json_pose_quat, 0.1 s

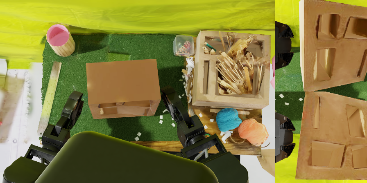R 322 -74 112, 78 46 -42, 41 11 90, 0. L 293 163 118, 86 -27 -43, -44 4 -90, 0. Camera 133 -5 1257, 16 1 -99, 5 -100 0
{"right": {"position": [0.322, -0.074, 0.112], "rotation": [0.242, 0.458, 0.706, 0.483], "gripper": 0.000}, "left": {"position": [0.293, 0.163, 0.118], "rotation": [0.293, -0.533, 0.658, -0.445], "gripper": 0.000}}

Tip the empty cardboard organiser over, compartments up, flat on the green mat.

{"right": {"position": [0.324, -0.075, 0.106], "rotation": [0.253, 0.450, 0.701, 0.493]}, "left": {"position": [0.292, 0.161, 0.112], "rotation": [0.307, -0.527, 0.655, -0.446]}}
